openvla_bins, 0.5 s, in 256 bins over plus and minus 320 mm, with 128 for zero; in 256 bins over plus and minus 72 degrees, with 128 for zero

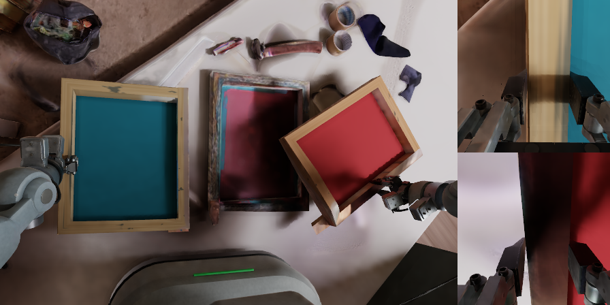R 504 118 1002, -30 -1 96, -48 -86 -16, 35. L -441 13 787, -26 -20 94, 96 -1 27, 32. Camera 940, 28 -7 -96

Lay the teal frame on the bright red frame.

94 107 120 141 125 83 0 128 128 128 128 128 128 0
